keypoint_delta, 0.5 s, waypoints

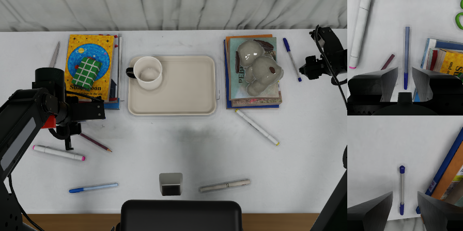R 369 792 345, -31 92 25, -93 -25 -26, 35. L -282 794 200, -3 99 12, -13 -12 98, 25. Camera 843, -1 97 26, 100 1 0

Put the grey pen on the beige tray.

R500502500494499497503501500 L500539503507501495506499504
